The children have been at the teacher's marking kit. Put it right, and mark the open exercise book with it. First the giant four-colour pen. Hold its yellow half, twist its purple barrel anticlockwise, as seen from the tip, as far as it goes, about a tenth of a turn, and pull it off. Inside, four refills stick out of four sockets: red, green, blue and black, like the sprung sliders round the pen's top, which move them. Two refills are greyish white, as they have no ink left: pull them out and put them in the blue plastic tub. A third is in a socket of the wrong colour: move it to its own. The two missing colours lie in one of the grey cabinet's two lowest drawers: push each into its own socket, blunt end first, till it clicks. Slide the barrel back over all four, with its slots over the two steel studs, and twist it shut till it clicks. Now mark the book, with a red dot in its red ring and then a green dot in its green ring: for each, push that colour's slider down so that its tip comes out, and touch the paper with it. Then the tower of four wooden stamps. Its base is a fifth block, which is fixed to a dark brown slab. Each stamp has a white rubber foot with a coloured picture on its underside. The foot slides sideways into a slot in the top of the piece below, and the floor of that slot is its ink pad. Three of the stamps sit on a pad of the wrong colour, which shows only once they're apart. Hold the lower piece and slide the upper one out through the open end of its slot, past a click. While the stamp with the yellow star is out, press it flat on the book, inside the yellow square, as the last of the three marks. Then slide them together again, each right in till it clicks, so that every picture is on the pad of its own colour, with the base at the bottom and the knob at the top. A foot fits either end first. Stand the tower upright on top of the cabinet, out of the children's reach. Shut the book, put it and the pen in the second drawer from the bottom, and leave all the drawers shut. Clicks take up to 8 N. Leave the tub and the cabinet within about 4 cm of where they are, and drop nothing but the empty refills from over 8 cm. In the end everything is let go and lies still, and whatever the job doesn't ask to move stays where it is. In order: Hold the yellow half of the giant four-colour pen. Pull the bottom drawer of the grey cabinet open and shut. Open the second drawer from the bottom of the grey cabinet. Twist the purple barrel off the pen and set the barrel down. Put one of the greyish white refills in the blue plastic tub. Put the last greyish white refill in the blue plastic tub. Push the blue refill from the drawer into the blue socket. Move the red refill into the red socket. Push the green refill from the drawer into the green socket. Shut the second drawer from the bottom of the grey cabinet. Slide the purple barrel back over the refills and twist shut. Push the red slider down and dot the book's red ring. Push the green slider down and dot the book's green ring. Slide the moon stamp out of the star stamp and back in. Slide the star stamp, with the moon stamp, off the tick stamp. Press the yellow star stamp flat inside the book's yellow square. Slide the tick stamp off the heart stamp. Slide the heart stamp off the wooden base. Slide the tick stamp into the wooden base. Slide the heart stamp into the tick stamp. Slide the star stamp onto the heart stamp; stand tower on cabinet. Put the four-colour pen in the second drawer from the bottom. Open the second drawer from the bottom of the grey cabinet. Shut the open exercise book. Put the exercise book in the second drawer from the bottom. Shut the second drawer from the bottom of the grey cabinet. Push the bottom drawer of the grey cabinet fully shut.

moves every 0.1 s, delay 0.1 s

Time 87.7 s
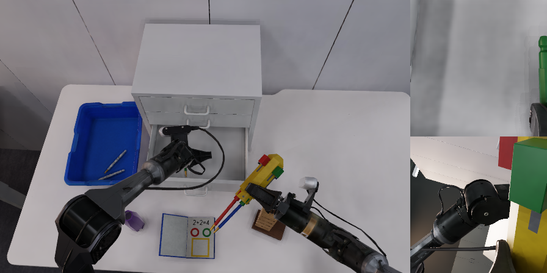C562 R524674308418495557511596525044 L480713346496594535600502508006

R486509529479509496490 L472429492522526511494
R488514527477511495490 L470432483523529511494
R493522523478511489490 L477444465522533505494
R496526521479510484490 L483454451520535500494
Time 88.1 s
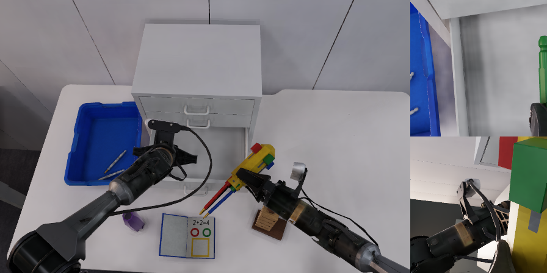C562 R520676316423509564517598505044 L471692342500583555598512483006

R493530524480508474490 L499474440515535495494
R488533526480507468490 L515489434511534491494
R478532526480505463490 L535503438502531489494
R470532524480503461490 L547509443495528490494
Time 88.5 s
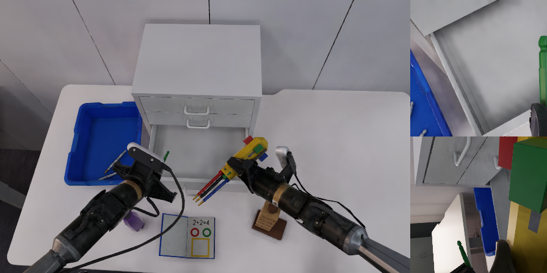C562 R516684325437543565541589482044 L470684322527574562585512449006

R474525514484501468490 L546513461492521492494
R482519505487501477490 L539516477493515494494
R494512498492501487490 L528518494496508497494
R499507496496500493490 L521522505498503498494
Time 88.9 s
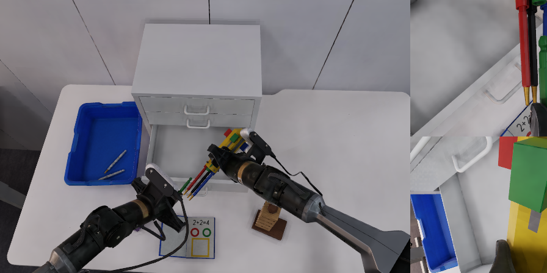C562 R508691332457571556567566467044 L483689309547575547570501429006

R502504495498500496490 L518518512
R502502495498500497490 L518513515
R502501495 L514506510
R502501496 L510500507
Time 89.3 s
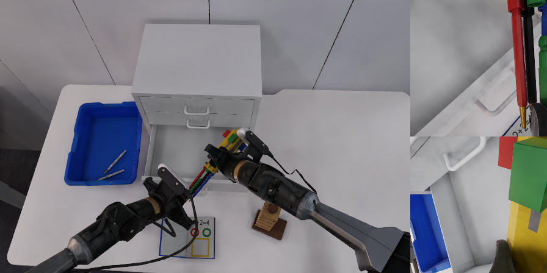C562 R508692332458573555568565466044 L487695312546576545571499429006

R501501496 L507496505
R501500498 L506495504
L506496504
L506496504
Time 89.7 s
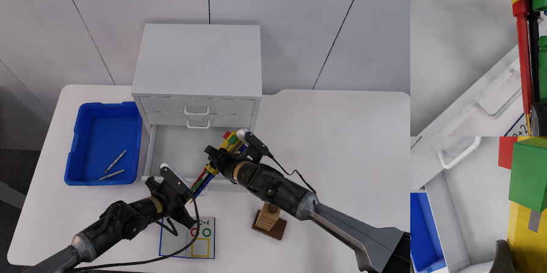C562 R508692331460574554569563465044 L488695312546576545570499429006

L505496503
L503498502
L502499501
hold
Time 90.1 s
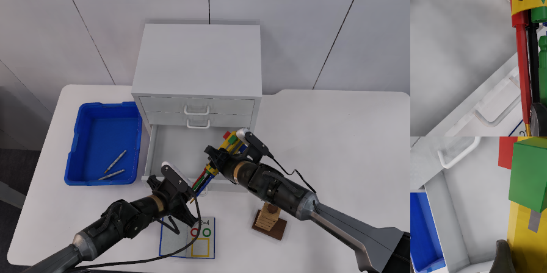C562 R508692331460574554569563465044 L489695313547575546570499429006

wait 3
L501500502
L503501505
L502500505
L501500504
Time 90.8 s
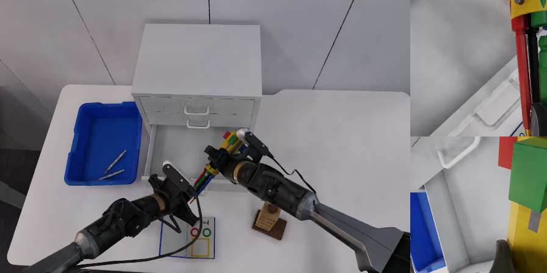C562 R508692331460574554569563465044 L490695314548575546570499429006

L500499502
L499500502
L499500502
L498500501
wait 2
L499500501
L500499502
L500499502
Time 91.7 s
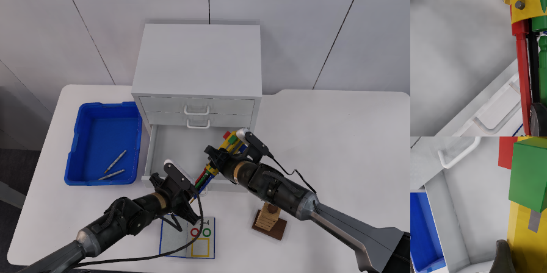C562 R508692331460574554569563465044 L490694314548575546570499429006

L501499502
L502500501
L503500501
L502500502
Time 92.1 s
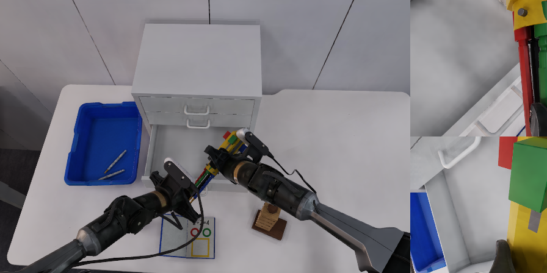C562 R508692331460574554569563465044 L491694315548575546570499429006

L501499503
L501499503
L500500502
L500500502
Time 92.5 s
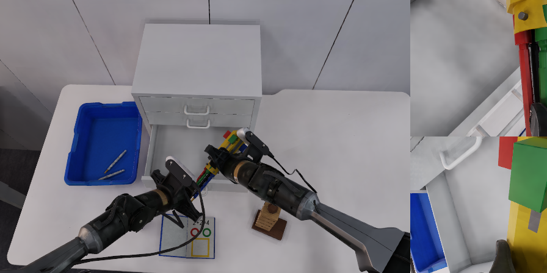C562 R508692331460574554569563465044 L491694316548575546570500428006

R499501499
R499501499
R499501498
R499501498
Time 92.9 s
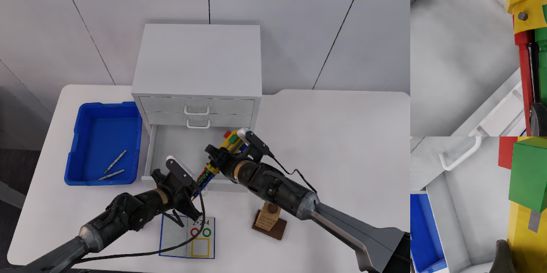C562 R508692331460574554569563465044 L491693316548575546569500428006

R499501499
hold
R499501499
hold
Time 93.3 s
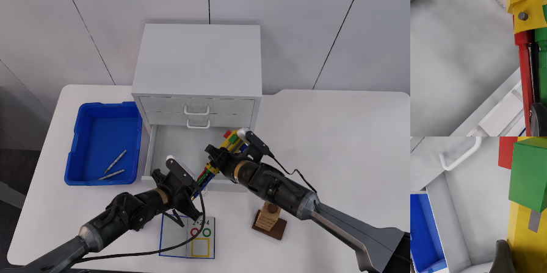C562 R508692331460574554569563465044 L491693316548575546569499428006

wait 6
R498503496 L502494503502500498494
R496506494499498500490 L505489506504499497494
R494510490498498499490 L508482510506499495494
R492513487497497499490 L510474514508498493494
R492514487496497498490 L511473514509498493494
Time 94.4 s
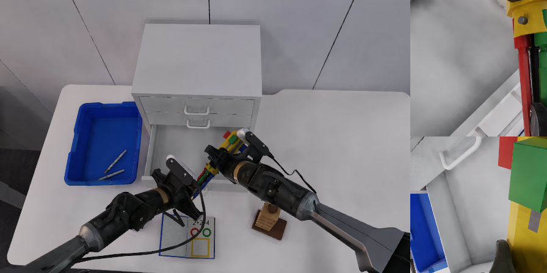C562 R507692330458573554569564465044 L492692317549574546570499428006

R497515490496498498490 L510475513508499493494
R498515491497498497490 L510475513509499494494
R497514491497498497490 L510476512509499494494
R501507497499499498490 L506488507504500497494
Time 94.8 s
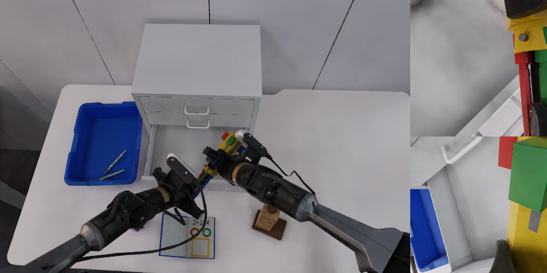C562 R507692330459574554569564465044 L492692317548574546570499429006

R505499505501501499490 L503502502499501501494
R505500504 L504500502
R503501502 L503499502
L502499501
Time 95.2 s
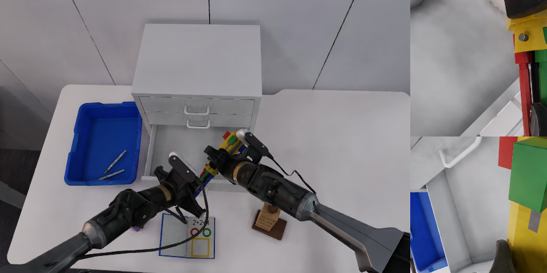C562 R508692330459574554569564465044 L493692318548575546570499428006

L501498500
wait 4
L501499500501500500514
L501499500501500500514
L501499500501500500510
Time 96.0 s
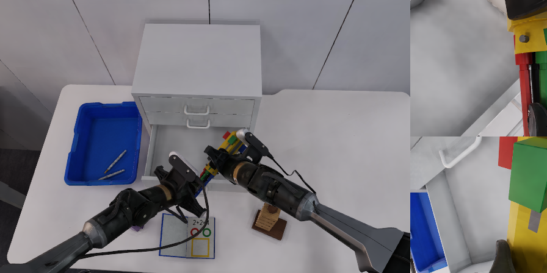C562 R507692330459574554569563465044 L493692319548574547571499429018

R502500503 L500501498
R503499503 L499502497
R503499503 L500503497
R502499503 L500502497
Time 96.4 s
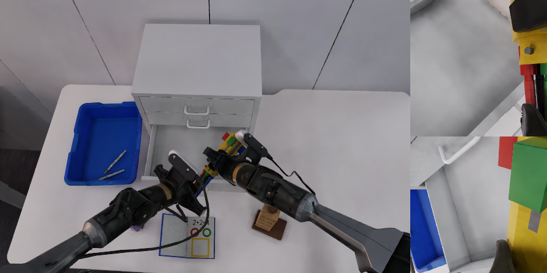C562 R507692330459574554569563465044 L493691319548574547571499429019

R501499502 L497498494
R501499501 L493494491
L487486486
L483483481
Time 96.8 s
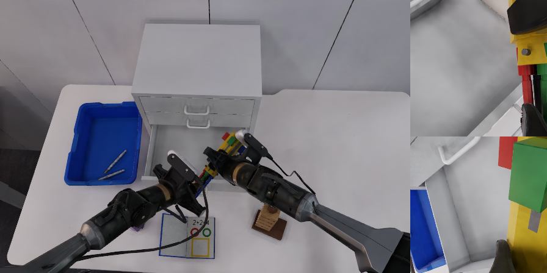C562 R507692330459574554569563465044 L493689318549573548571500429019

R522494495497502499490 L477496486497493493500
R544489489494505497490 L474511494497486485500
R543488491490507498490 L470532496505484486500
R529490495486508500490 L469544496514484490500
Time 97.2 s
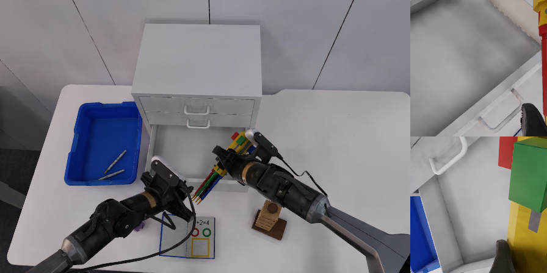C562 R516690329463576553569561461044 L486689314551569551576492435019

R511494502484505503490 L469545496517482494500
R500495508484504506490 L470541496516481495500
R494502514488501508490 L469539506508474501500
R494509517490500509490 L468541513500468506500
